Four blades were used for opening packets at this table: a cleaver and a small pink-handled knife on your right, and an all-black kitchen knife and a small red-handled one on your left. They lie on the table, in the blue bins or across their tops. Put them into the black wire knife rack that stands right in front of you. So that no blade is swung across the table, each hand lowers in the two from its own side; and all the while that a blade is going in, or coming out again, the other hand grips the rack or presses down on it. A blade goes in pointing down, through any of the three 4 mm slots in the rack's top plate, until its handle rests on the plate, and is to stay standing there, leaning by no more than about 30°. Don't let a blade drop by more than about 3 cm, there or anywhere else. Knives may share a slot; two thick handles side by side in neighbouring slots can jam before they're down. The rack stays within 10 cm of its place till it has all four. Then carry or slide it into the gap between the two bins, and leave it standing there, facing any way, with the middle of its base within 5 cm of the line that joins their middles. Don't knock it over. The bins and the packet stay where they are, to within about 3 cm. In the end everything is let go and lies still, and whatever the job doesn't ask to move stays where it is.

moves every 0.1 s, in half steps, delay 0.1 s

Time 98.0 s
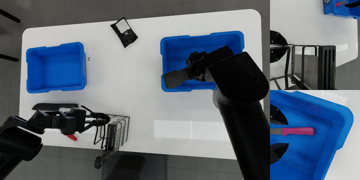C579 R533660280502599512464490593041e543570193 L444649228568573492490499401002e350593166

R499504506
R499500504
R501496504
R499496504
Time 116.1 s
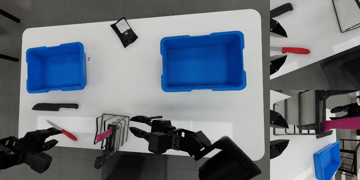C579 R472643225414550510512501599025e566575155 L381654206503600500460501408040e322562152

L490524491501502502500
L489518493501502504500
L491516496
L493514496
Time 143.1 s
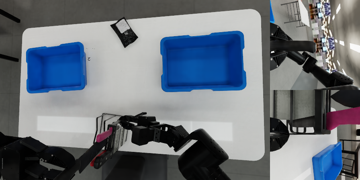C579 R459653226414549510512501599002e557585159 L452573211599501488488514402026e346595149

L498512501
L500514502
L500500500500500500490
hold
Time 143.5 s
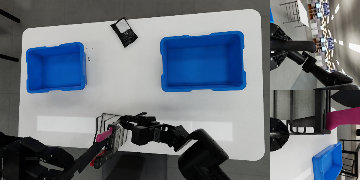C579 R459653226414549510512501599002e557585159 L451573211599500488488514402026e346595148

hold
hold
hold
L499494498
L497490497
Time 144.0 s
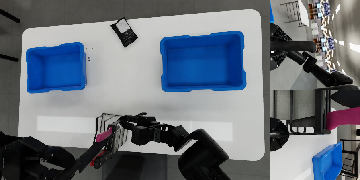C579 R459653226414549510512501599002e557585159 L451574211599501488488514402026e346595148

L495492495
L494496492
L495498495
L499496498
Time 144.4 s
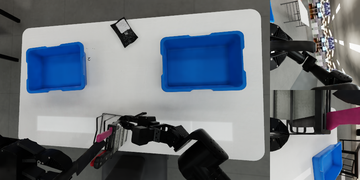C579 R459653226414549510512501599002e557585159 L450573210599501488488514402026e345594147

hold
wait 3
L498500500
L498506500
L500510500
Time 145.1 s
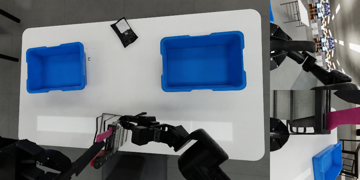C579 R459653226414549510512501599002e557585159 L450572210599501488488514402026e345594147

L500514502
L500514500
L502518500
L500500500500500500490
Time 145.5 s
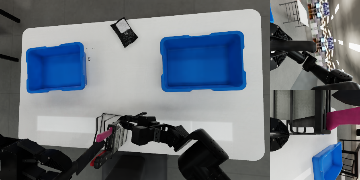C579 R459653226414549510512501599002e557585159 L450573210599500488488515402026e345594146

L500500500
hold
hold
hold
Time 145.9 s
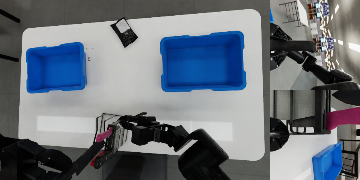C579 R459653226414549510512501599002e557585159 L450573210599500488488515402026e346595146

L506502499
L513502499
L513504499
L511506498
L506508499
L502512499
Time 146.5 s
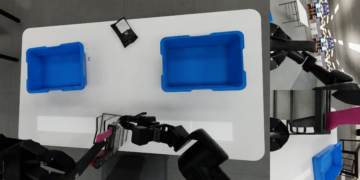C579 R459653226414549510512501599002e557585159 L452573209599500488488515402026e346595147

L500516500
L500518502
L500500500500500500490
hold
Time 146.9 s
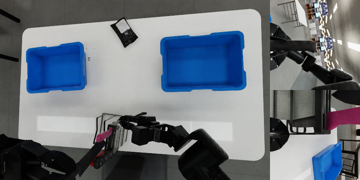C579 R459653226414549510512501599002e557585159 L452573209599499487488516402026e347595146

hold
hold
hold
L494502501
L487502501
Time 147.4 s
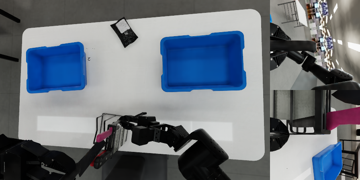C579 R459653226414549510512501599002e557585159 L452573209599499487488516402026e347595146

L485502503
L489502504
L492498500
L492500500
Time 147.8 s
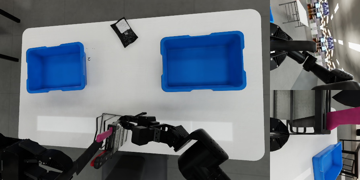C579 R459653226414549510512501599002e557585159 L450574209599500488488516402026e346595146

L496504501
L498506500
L500506498
L502506499
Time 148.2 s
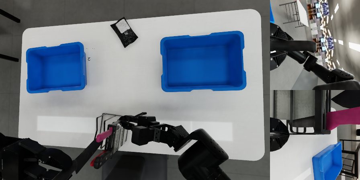C579 R459653226414549510512501599002e557585159 L449576209599500488488516402026e346595145

hold
hold
hold
hold
hold
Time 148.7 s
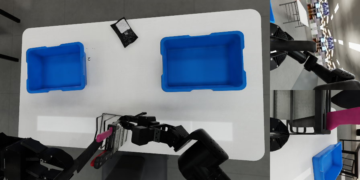C579 R459653226414549510512501599002e557585159 L449576209599500488488516402026e346595145

hold
L500494500
L500490500
L500480500
L500474502
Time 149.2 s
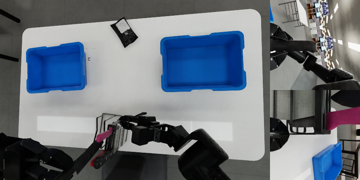C579 R459653226414549510512501599002e557585159 L449574209599499487488515402026e346595145

L503480505500500498490
L508490508499500498490
L510496510497500497490
L508498510497500497490
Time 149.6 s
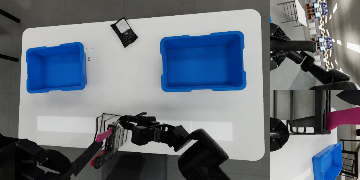C579 R459653226414549510512501599002e557585159 L450572210599498487488515402026e346595147

L508500510497500497490
L505500505
hold
hold
